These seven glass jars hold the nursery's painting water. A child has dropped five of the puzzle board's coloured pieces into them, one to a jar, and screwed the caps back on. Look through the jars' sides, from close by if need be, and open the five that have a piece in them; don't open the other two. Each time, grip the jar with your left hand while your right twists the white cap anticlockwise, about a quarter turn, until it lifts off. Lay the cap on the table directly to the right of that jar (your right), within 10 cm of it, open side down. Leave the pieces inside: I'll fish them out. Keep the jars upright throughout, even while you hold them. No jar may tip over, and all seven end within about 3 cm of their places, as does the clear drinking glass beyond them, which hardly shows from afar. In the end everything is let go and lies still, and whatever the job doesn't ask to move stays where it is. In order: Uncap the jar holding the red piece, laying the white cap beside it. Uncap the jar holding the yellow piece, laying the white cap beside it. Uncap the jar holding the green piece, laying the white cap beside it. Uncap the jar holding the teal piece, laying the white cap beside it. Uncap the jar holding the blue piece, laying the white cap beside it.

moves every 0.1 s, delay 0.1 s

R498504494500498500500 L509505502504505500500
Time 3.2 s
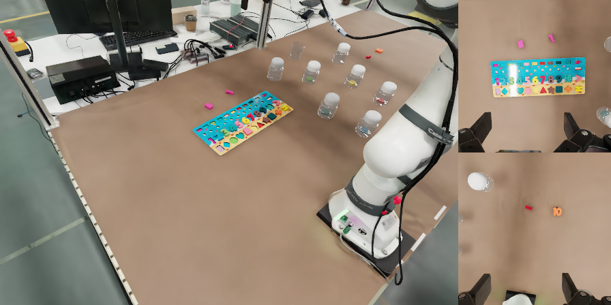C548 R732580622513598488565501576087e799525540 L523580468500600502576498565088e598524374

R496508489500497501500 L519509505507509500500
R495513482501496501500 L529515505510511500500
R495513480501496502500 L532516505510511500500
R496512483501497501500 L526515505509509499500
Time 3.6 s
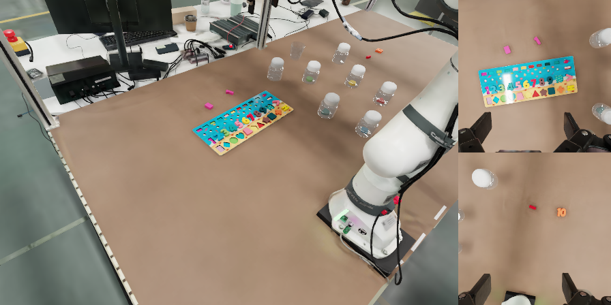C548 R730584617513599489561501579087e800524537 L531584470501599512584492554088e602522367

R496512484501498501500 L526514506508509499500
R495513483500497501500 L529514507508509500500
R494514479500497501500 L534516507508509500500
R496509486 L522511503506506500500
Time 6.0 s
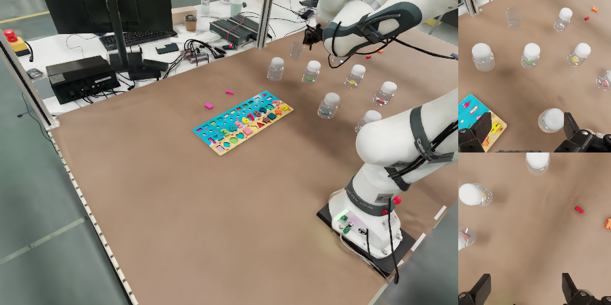C548 R718612578509599494541502591087e812520520 L595616484530579554595479479088e609522345

R497508487500498501500 L519510506506506499500
R496510485500497501500 L524511506507508500500
R494515478501496502500 L534517508508509499500
R496510486 L520513506505505500500
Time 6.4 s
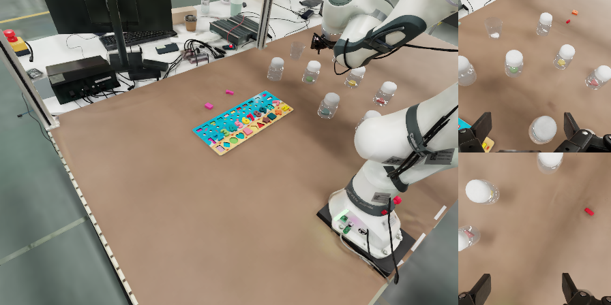C548 R716617572508599494537502593087e812520519 L605621486536573558592481466088e607521348

R497509487500499501500 L519509506506506500500
R496510485500498501500 L524510506508509500500
R493515479500496501500 L534518507508510499500
R496511486 L520513507505505500500
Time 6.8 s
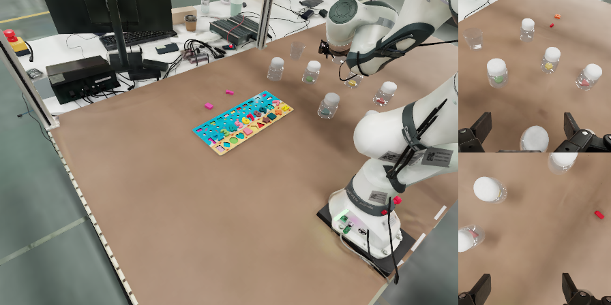C548 R714621565507600495534502594087e813520518 L616626488543568560588484454088e606521353

R497509488500499501500 L518508508506505499500
R495510485501498501500 L525510506508508499500
R494515478501497501500 L533517507508510499500
R496510486 L520512507505506500500
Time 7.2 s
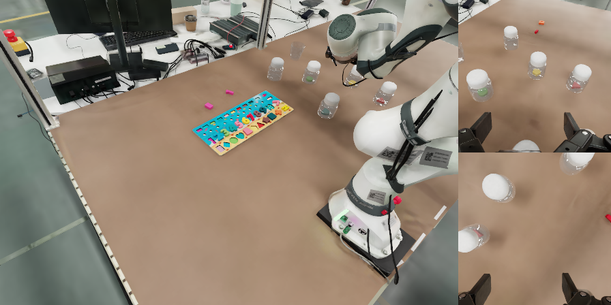C548 R712626559507600496530502595087e813520517 L626632491550562561582488444088e607521360

R496509489500498501500 L519508507506506500500
R495511485500497501500 L526510506508508500500
R493516478500496501500 L534518507508509499500
R496510486 L521513507505505500500
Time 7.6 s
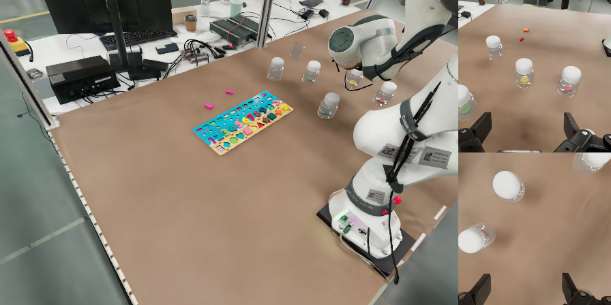C548 R710630552506600497526501596087e812520516 L636637493557556560575494434088e609522368

R496508489500499501500 L519509507504504499500
R495510485500498501500 L525509506505506500500
R493516478500497501500 L534517507506507500500
R495511486 L521513507504504500500
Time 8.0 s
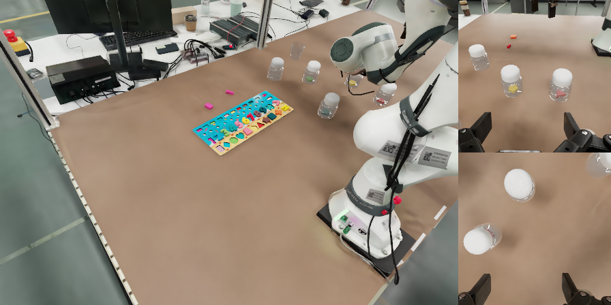C548 R708635546505600497523501597087e811521516 L647642495563552558569498428088e613523376

R495509489500498501500 L519509507
R495510485500497501500 L523510506
R493516478500496501500 L534518507
R495511486 L523514507
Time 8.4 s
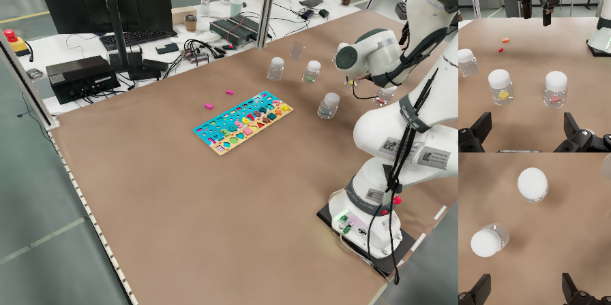C548 R706639540504600498519501598087e809521517 L657647497564550558567500426088e617526383

R495509489501499501500 L519510508
R495510485501498501500 L522510507
R494515478501497501500 L533519507
R496511487 L522514507
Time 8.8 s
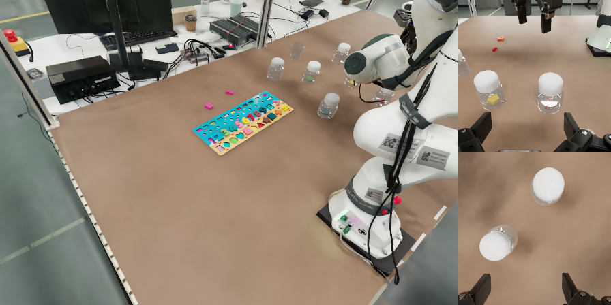C548 R704644533503600498516501599087e807521517 L667652499564550558567500426088e622529389

R495509490500498501500 L518511509
R495510485500497501500 L521512508
R493515478501496501500 L532520509
R496510487 L522515507
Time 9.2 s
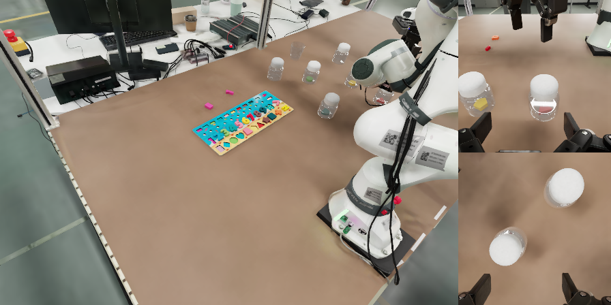C548 R702648526502600498512501599087e804521517 L677658502564550558567500426088e627533395

R496507491501498500500 L514509508
R496506491500498500500 L512507507e515508505
R495509487500498501500 L517512507e520511507
R496508491500498501500 L517513506
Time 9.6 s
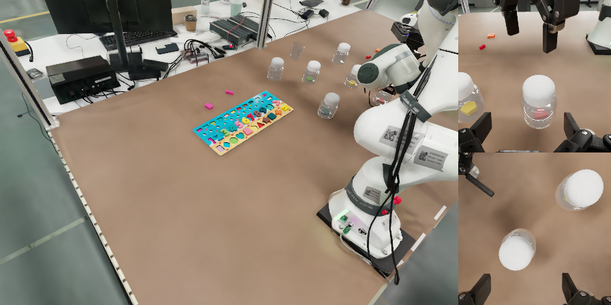C548 R701651521502600499509501600087e801522518 L684663505564550558567500426088e632537400

R498505494 L510507506
R498503494501499500500 L504504506
R498503495501499501500 L505505504
R498503496 L506506504
